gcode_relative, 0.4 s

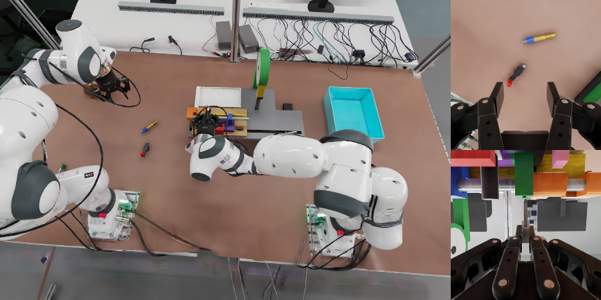R 401 88 263, 97 3 -25, -3 100 0, 10. L 397 461 320, 1 0 -100, 58 -81 1, 52. Camera -163 -22 1113, 41 2 -91, 7 -100 1

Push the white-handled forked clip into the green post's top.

T1 G91 G1 X0.0 Y0.0 Z-3.9 A0.0 B0.0 C0.0 S0.0
T2 G91 G1 X0.0 Y0.0 Z0.0 A0.0 B0.0 C0.0 S51.8
